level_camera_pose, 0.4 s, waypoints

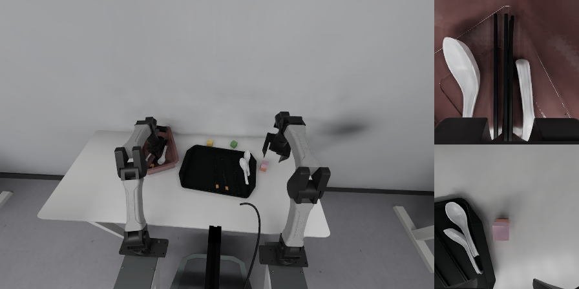R 289 716 485, 3 98 17, 93 4 -36, 74. L -347 856 586, 4 99 13, 98 -1 -20, 10. Camera 883, 1 78 62, 100 -2 0
R572679371503598517593504464074 L413714396504599513598499480010

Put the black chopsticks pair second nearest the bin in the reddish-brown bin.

L413715398503599515598500480025
